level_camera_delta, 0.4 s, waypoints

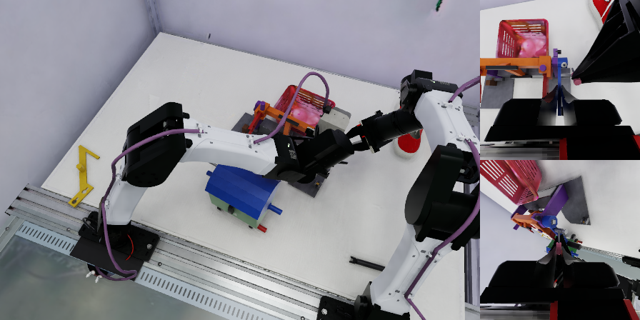R 255 657 456, -54 81 22, 38 46 -80, 10. L 210 688 454, 46 49 74, 85 0 -53, 7. Camera 800, 1 85 53, 100 -1 0

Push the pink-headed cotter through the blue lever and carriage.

R489496508504500500490 L500500500500500500493
